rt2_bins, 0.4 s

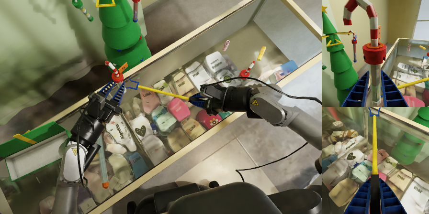R 408 -165 15, 37 65 -66, 87 -49 1, 16. L 496 101 155, 72 -69 -7, -70 -72 -1, 23. Camera 186 31 910, 25 -6 -97, -25 -97 0

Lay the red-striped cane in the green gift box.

0 128 128 127 128 128 128 143 128 128 128 128 128 128 255
